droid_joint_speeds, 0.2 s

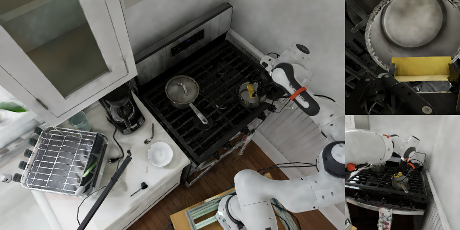R joints -101 68 86 -98 -49 101 -80, 515 -348 150, 12 32 -94, -95 31 -1, 73. Camera 50 316 1198, 41 -16 -90, -37 -93 0

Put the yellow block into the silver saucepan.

[0.00, -0.01, -0.01, 0.00, 0.00, 0.01, -0.04, 0.63]
